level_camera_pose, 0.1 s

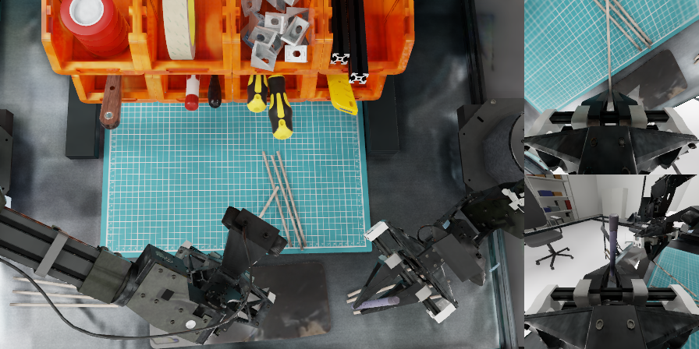R 180 681 -53, -77 18 -61, -62 0 78, 7. L -16 753 -8, 12 96 24, 85 2 -52, 3. Camera 791, 5 98 19, 100 -5 0
R545670237423518439438500578007 L496688248512596524585502448003

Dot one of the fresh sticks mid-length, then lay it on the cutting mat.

R545670237423518439438500578000 L502686251509596526594500466000
